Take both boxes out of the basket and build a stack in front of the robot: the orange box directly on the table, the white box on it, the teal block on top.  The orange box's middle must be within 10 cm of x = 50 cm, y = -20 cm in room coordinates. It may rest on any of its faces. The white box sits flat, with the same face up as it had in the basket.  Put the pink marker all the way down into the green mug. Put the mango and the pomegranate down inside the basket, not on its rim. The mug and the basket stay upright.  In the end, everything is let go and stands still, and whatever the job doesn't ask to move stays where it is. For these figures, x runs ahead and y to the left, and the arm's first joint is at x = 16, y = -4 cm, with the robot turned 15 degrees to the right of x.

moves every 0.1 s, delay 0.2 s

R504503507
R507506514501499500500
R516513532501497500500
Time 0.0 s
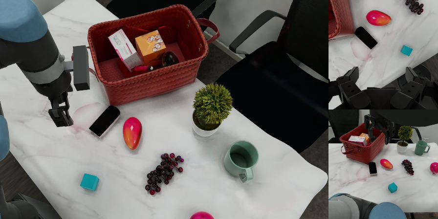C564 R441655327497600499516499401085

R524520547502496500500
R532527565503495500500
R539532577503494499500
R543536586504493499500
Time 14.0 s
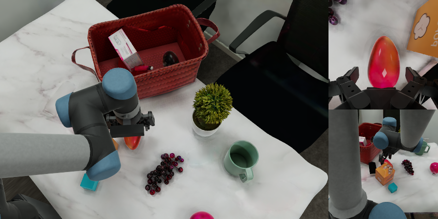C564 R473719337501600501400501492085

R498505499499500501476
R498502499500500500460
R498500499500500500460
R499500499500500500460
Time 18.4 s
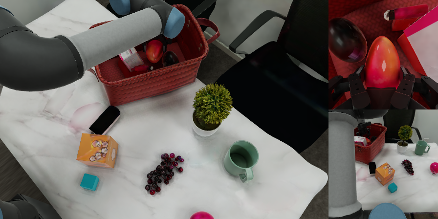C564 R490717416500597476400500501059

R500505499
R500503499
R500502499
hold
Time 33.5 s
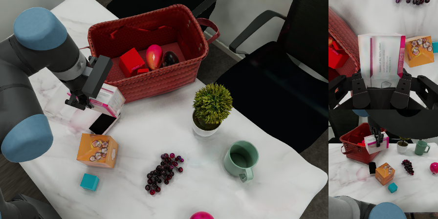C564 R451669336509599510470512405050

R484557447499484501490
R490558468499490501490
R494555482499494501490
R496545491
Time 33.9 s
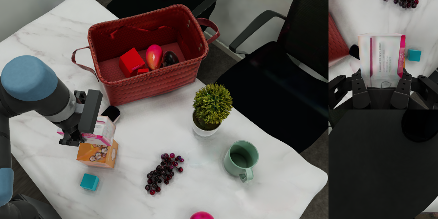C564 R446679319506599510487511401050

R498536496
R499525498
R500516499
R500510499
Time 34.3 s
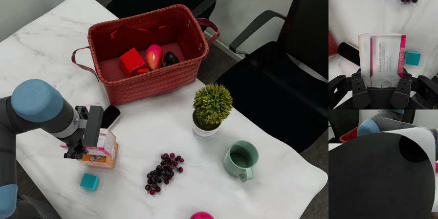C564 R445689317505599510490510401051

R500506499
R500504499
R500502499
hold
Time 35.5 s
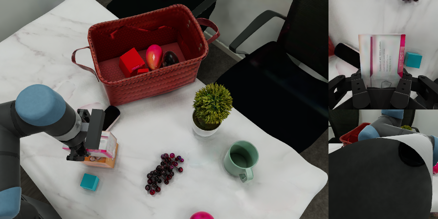C564 R445692317506599510490510401066

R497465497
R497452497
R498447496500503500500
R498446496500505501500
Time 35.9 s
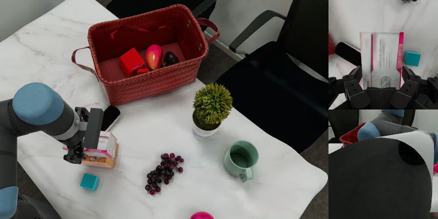C564 R445688316505599509490510401072

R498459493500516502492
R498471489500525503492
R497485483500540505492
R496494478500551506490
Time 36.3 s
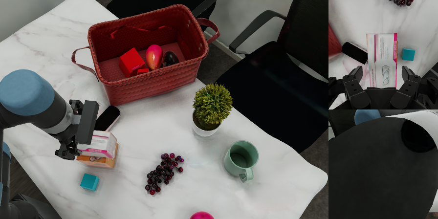C564 R444676315505599509482510402072

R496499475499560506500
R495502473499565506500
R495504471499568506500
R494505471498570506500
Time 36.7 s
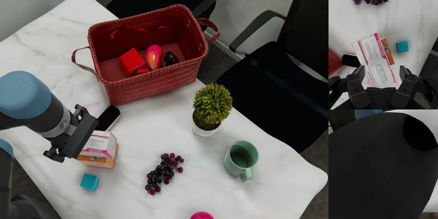C564 R444675310504600507443508418063

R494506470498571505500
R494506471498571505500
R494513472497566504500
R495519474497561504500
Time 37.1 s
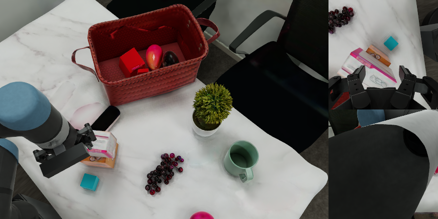C564 R443677303502600504407503463062

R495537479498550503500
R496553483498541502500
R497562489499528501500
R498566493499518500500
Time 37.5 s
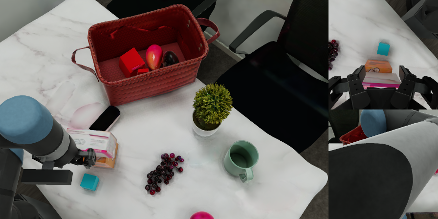C564 R441683297500600501401500510062

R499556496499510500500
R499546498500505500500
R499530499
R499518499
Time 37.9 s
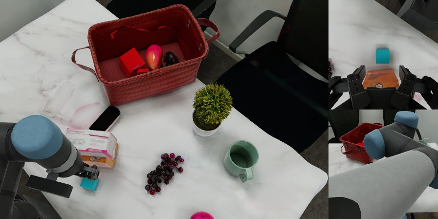C564 R441698295500600501403500525062

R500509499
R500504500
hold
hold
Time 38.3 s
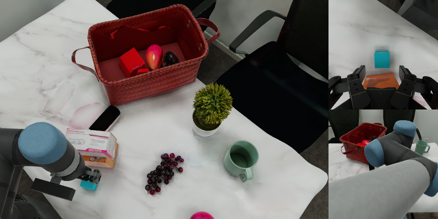C564 R441702295500600501403500526062

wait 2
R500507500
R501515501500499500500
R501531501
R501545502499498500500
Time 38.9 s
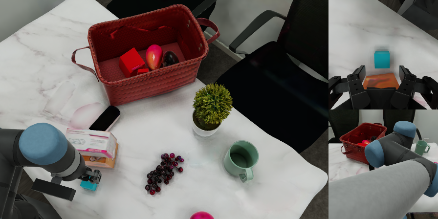C564 R441703295500600501403500526062

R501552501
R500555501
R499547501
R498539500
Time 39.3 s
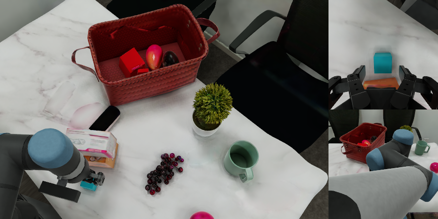C564 R442714295500600500403500525062

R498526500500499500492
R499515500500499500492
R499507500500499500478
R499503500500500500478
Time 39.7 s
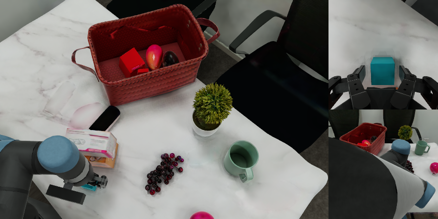C564 R441723295500600500403500524062

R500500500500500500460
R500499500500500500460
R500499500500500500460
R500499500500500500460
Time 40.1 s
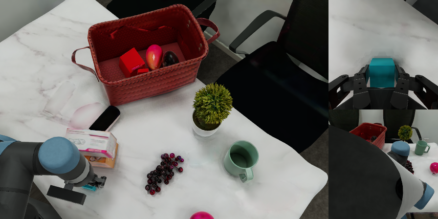C564 R441723295500600500403500524040

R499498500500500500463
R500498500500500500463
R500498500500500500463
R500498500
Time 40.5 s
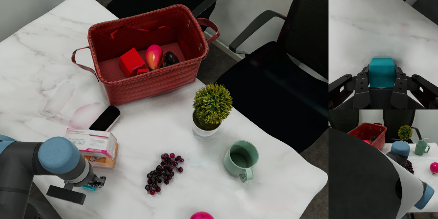C564 R441723295500600500403500524037

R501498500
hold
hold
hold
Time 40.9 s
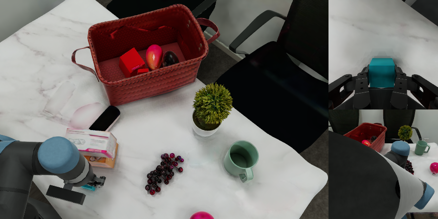C564 R441723295499600500403499524037

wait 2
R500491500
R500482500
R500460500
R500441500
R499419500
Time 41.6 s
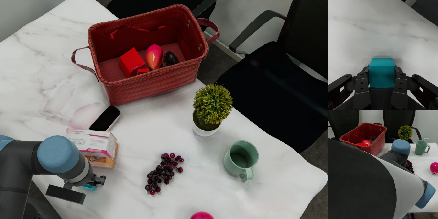C564 R441720295500600500403500524037

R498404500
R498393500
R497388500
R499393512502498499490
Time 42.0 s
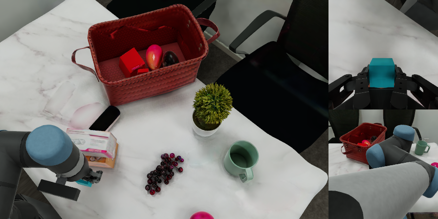C564 R442700295500600500403500524037

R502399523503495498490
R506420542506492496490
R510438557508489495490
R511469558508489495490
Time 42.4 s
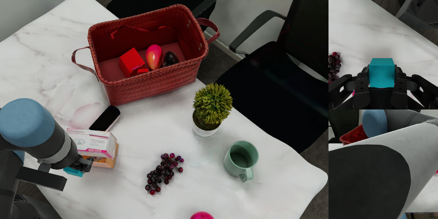C564 R442675298501600502402500522037

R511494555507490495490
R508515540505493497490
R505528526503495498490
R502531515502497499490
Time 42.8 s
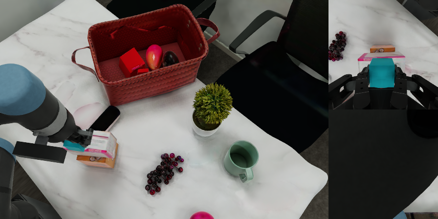C564 R445668312505600509401504514037

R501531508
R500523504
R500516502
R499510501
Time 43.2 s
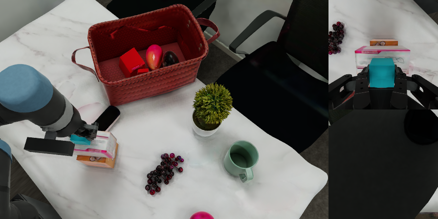C564 R446674315506599510401505511037

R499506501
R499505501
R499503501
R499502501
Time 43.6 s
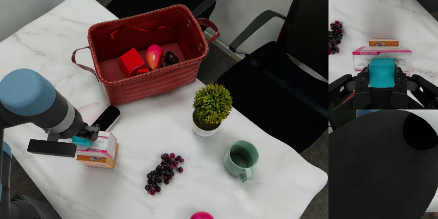C564 R446676315506599510401505511037

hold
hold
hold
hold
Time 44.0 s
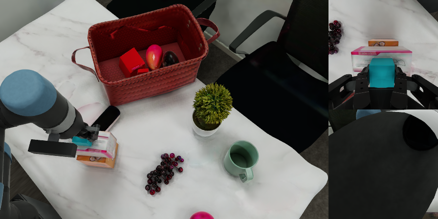C564 R445677316505599510401504511037

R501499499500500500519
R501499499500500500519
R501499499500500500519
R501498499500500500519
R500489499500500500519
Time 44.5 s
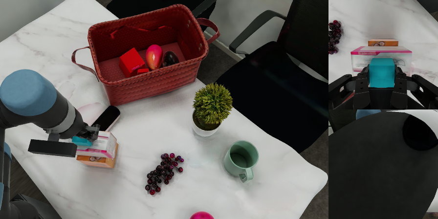C564 R445677315505599510401504511037

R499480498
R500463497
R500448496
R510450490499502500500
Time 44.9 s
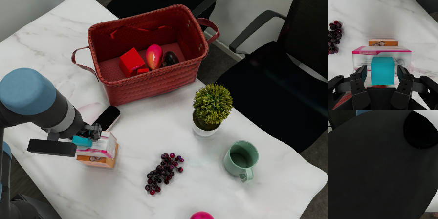C564 R445674315505599510401504511056

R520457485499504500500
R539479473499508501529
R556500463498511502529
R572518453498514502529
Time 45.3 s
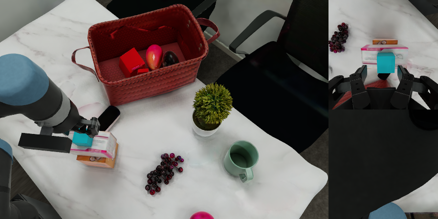C564 R448663313505599510401504513056

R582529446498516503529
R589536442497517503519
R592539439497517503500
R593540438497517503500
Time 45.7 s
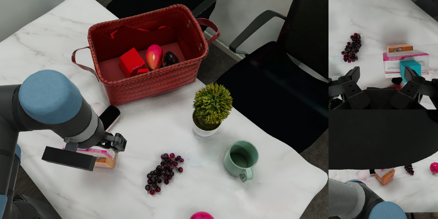C564 R466667302504600508403502524085

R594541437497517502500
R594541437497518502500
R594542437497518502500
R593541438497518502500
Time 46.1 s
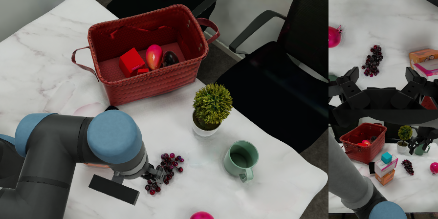C564 R488676288502600505407500538085

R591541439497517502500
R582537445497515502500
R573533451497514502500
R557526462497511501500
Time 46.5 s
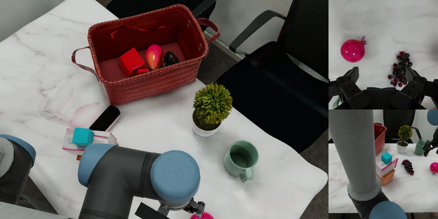C564 R510686274501600503414500551085

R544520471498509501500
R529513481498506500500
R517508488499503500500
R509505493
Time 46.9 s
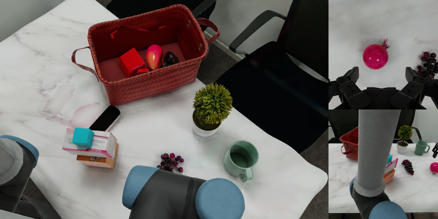C564 R523692265500600501418499558085

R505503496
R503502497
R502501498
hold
